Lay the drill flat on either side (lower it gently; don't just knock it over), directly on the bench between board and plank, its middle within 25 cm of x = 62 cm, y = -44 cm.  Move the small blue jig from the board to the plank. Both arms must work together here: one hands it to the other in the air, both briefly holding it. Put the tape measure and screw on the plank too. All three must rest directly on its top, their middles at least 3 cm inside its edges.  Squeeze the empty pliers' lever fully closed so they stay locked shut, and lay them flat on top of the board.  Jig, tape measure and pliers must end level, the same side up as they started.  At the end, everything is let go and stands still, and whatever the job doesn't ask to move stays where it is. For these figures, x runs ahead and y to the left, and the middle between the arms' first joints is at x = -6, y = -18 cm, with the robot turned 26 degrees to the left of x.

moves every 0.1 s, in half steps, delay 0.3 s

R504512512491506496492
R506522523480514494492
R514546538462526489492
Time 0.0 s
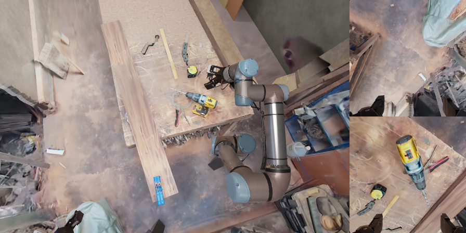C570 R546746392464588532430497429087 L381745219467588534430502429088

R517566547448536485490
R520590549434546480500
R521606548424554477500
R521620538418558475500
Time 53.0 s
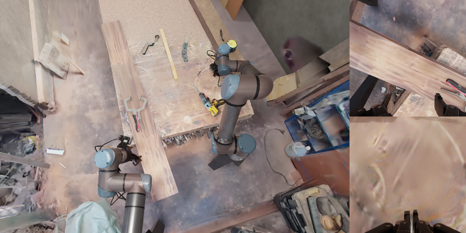C570 R578843461500600500432500573006 L444779298524594524429500570067

R499490502
R499494502
R499496502
hold
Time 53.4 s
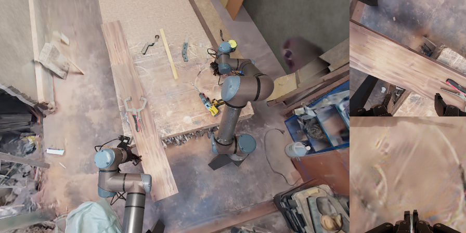C570 R578840461500600500432500573006 L444779298524594524429500570067

hold
hold
hold
R507478504
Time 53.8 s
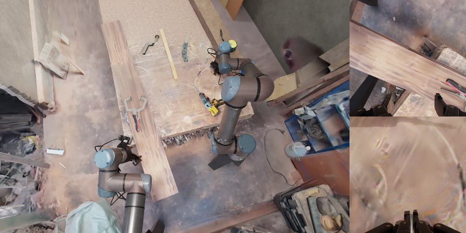C570 R578839461500600500432500573006 L444779298524594524429500570067

R514456507
R536414519
R558378528
R592362546
R621354560
R651384576
R673416587
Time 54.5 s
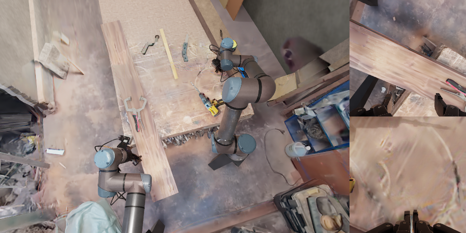C570 R582830463500600500432500573006 L444779298524594524429500570067

R662472581
R646520572
R606550550
R571566534
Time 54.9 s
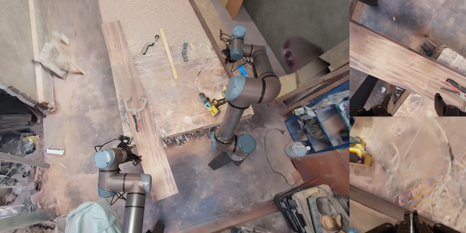C570 R598815472500600500432499573006 L444779298524594524429500570067

R542562520
R522554510
R512540503
R507528500
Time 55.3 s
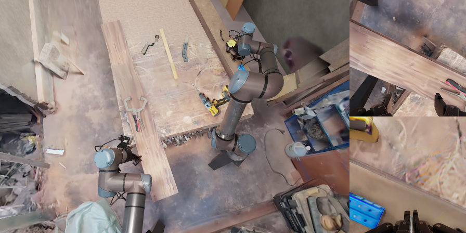C570 R612819479500600500432500573006 L444779298524594524429500570067

R504518498500500500516
R503510499500500500516
R501508498500500500516
R501506498500500500516
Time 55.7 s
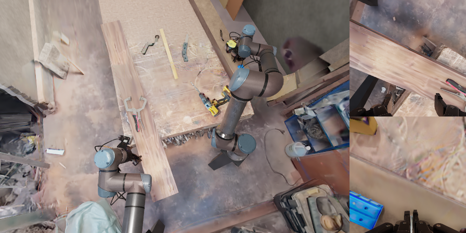C570 R614823480500600501432499573006 L444779298524594524429500570067

R501506498500500500507
R501504498
hold
hold
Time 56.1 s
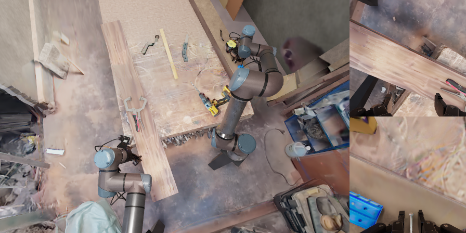C570 R614824480500600501432499573022 L444779298524594524429500570067

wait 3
R500468500
R500440500
R504390498500500500540
R508348498500500500540
R513334494500500500540
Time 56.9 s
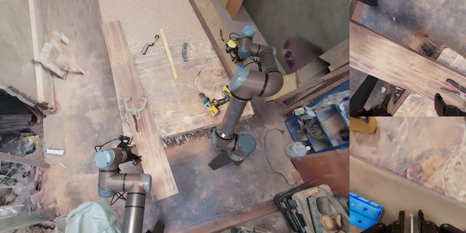C570 R614824480500600500432499573022 L444779298524594524429500570067

R519332493500500500540
R518356490500500500536
R517380492500500500522
R512418493500500500509
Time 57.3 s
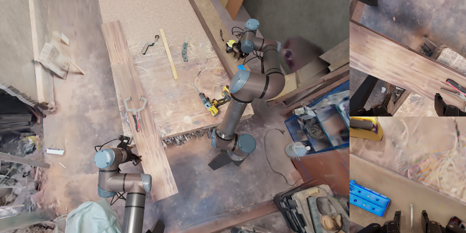C570 R614812480500600500432500573034 L444779298524594524429500570067

R508448496500500500509
R504470498
R503482499
R502488501
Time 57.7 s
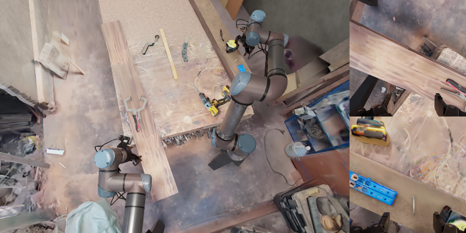C570 R616796479499600500432500573068 L444779298524594524429500570067

R500492500
R500496500
hold
hold
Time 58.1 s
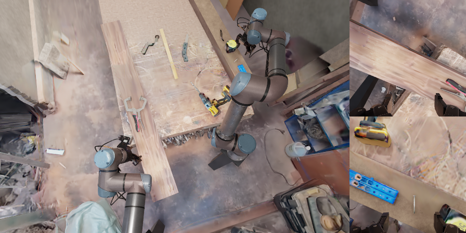C570 R617792478499600500432500573071 L444779298524594524429500570067

hold
hold
hold
hold
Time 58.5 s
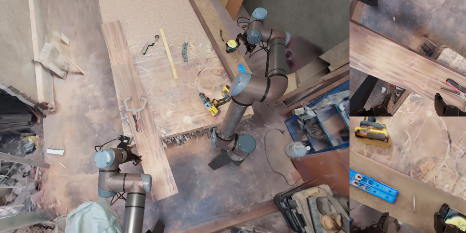C570 R617792478499600500432500573071 L444779298524594524429500570067

hold
hold
hold
hold
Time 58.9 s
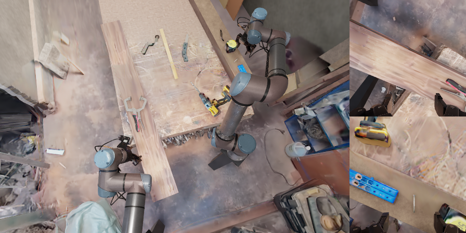C570 R617792478499600500432500573071 L444779298524594524429500570067

hold
hold
hold
hold
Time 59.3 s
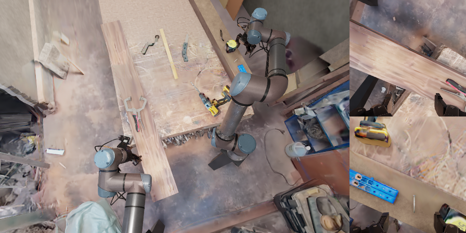C570 R617792478499600500432500573071 L444779298524594524429500570067

done
